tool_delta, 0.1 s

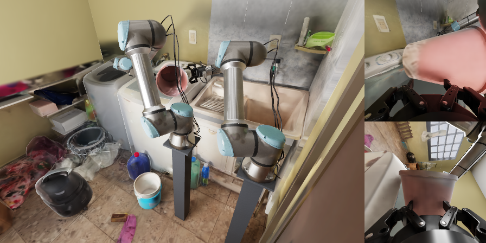R 7 441 1288, -98 16 -7, -16 -99 -1, 88. L -201 472 1321, 84 45 30, 30 8 -95, 87. Camera 1442, 0 56 83, 100 0 0

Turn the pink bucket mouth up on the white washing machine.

R498515496500500511500 L517496497500500500500
